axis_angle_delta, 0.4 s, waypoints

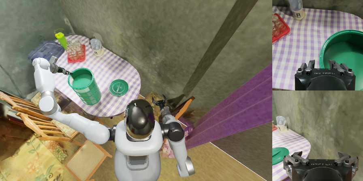R 415 -216 226, 95 16 -27, 16 -99 -3, 102. L 602 575 388, 40 -27 -88, -56 -83 0, 42. Camera -190 29 1470, 47 -3 -88, -5 -100 1

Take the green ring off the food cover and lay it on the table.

left position: 0.7 -0.7 -1.9; rotation: 0.43 0.90 0.08 1.0; gripper: 3.7
